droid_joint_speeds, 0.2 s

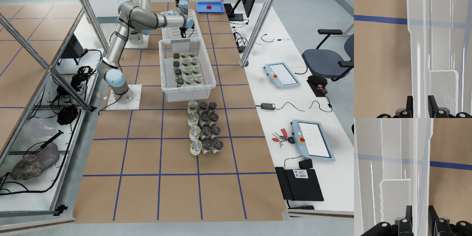R joints 133 -44 64 -111 -91 37, 484 246 79, 0 -1 -100, 10 -100 1, 23. L joints -33 -114 -101 -54 90 51, 434 802 78, 0 1 -100, 9 -100 -1, 23. Camera 427 -1133 997, -1 50 -87, 100 -1 -2

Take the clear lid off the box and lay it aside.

[0.00, 0.07, 0.05, -0.12, 0.00, 0.00, 1.00, 0.00, -0.10, -0.05, 0.15, 0.00, 0.00, 1.00]
